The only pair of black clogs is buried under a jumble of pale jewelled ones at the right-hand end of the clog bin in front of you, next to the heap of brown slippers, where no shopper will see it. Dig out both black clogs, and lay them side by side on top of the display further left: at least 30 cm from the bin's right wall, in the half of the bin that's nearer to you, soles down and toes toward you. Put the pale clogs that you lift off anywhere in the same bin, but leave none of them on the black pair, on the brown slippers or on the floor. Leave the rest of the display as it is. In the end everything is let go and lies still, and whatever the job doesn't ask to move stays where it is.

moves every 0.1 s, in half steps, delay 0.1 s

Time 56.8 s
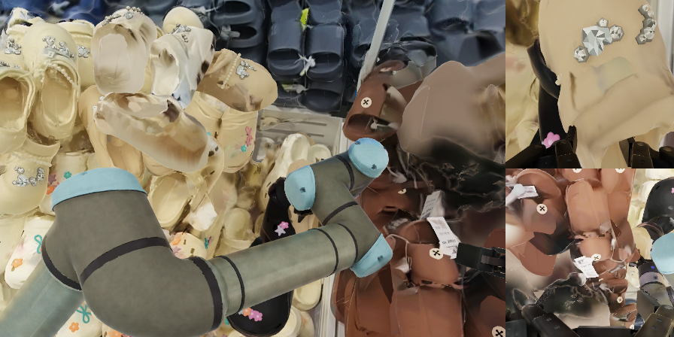C560 R588658307507589545402497521087 L536757367477597503596523484045

L463448507502500500460
L459442508502500500466
L459438508502500500470
L454424513500500500470
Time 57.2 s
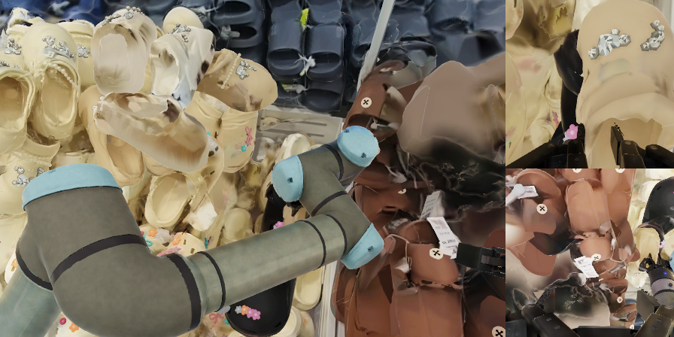C560 R588658307507589545402497521087 L530748368477597504596523484029

L450412514500500500472
L448406517500500500473
L450406516502500498474
L460426514500500498474
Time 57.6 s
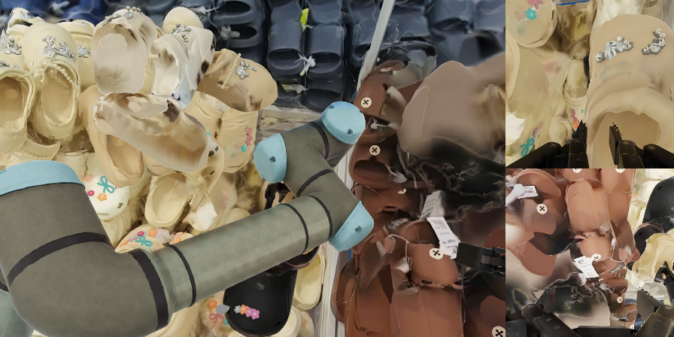C560 R588658307507589545402497521087 L521734371477597503596524484027

L469442510
L486472503
L496484501
L502496500
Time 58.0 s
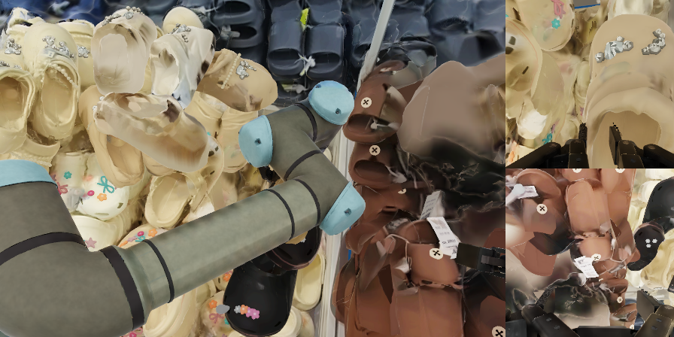C560 R588658307507589545402497521087 L516725372477597503596523484027

L502496500
L502496500
L502496500
L502496500
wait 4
L489484508
L476470515502500500490
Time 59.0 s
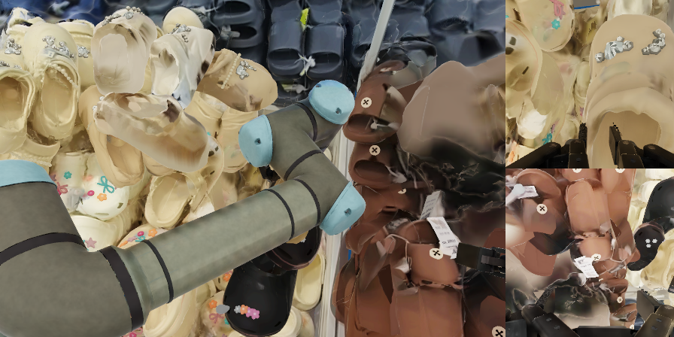C560 R588658307507589545402497521087 L516724372477597503596523484027

L453440530504502499490
L438422539506504499490
L422402548505504497490
L418394551505504497490
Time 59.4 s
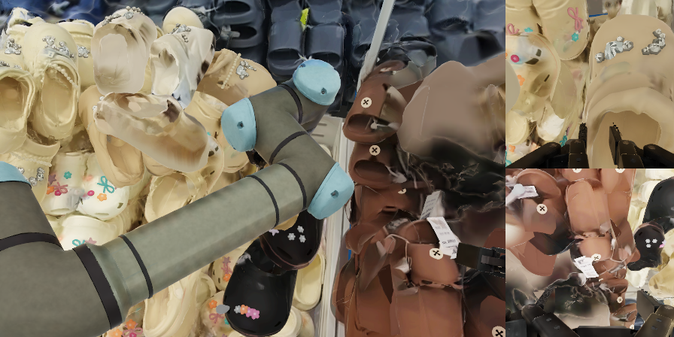C560 R588658307507589545402497521087 L508713378478597506596522483027

L415390554505504497490
L415388554505504497490
L413388554505504497490
L413388554505504497490
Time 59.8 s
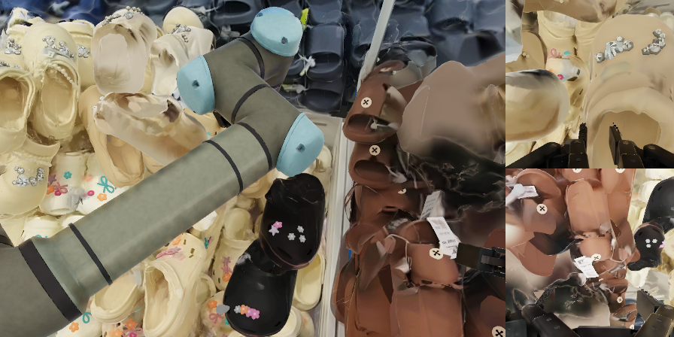C560 R588658307507589545402497521087 L493693387481598510596521481027

L413390556506506499490
L413390556505504497490
L408400559507504496490
L402408560507504496490
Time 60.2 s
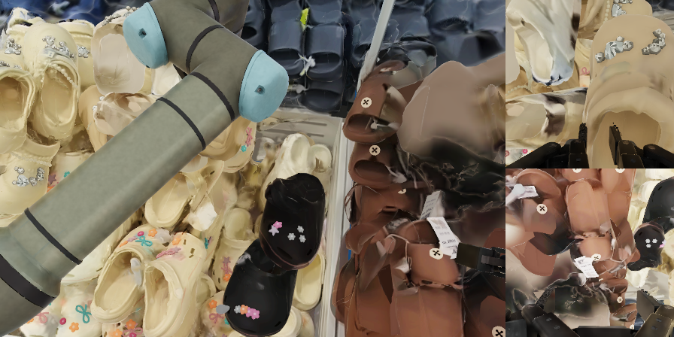C560 R588658307507589545402497521087 L478673397483598514596519479027

L389436569507506496490
L380454575507508496490
L375480578507508496490
L379482577509506496490
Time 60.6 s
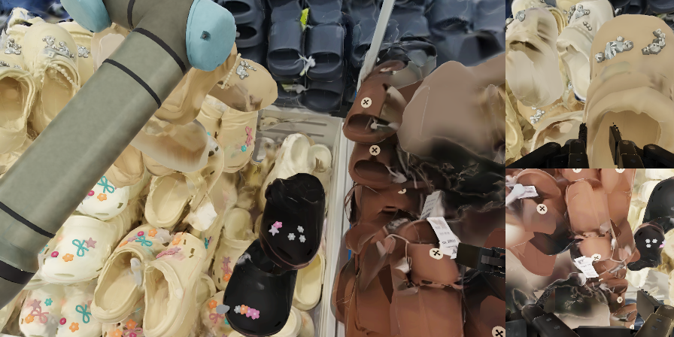C560 R588658307507589545402497521087 L460662408486597519596518477027

L399496565507504496490
L419508553505504497490
L451522532
L467530521
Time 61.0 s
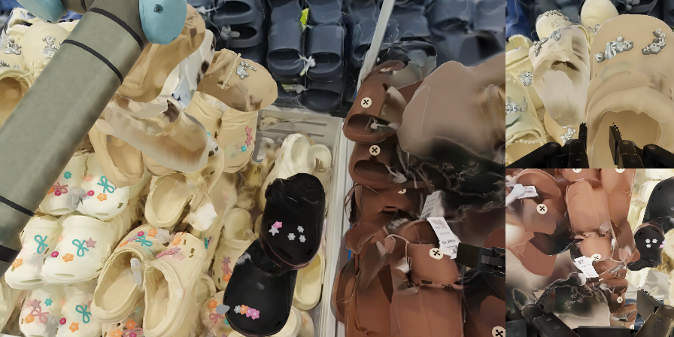C560 R588658307507589545402497521087 L440660421490596525595517474027

L485534509
L487536507
L493536504
L495534503
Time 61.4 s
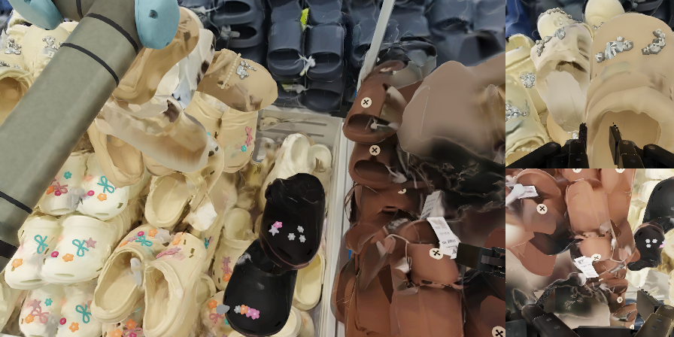C560 R588658307507589545402497521087 L437665423490596525595517474027

L496522501
L496512501
L498502500
L498504500
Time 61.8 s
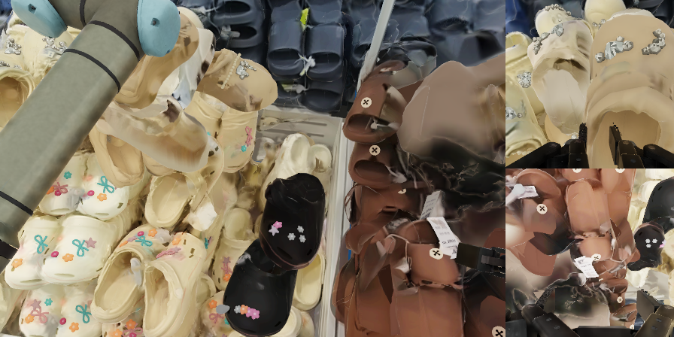C560 R588658307507589545402497521087 L437668423490596525595517474027

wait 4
L500502500502500500528
L500502500502500500528
L500500500502500500528
L500496500500500500519
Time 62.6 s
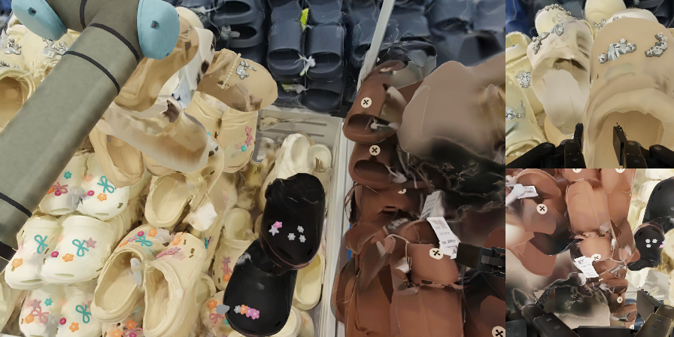C560 R588658307507589545402497521087 L437669423490596525595517474041

L501478494500500500507
L500460488
L504434479
L505416473
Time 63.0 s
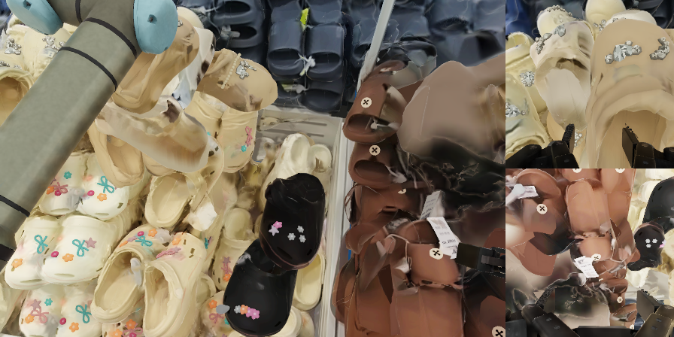C560 R588658307507589545402497521087 L436664422490596525595517474054

L547430468493502497500
L583452465485504495500
L625500473476506493500
L635530479474508493500
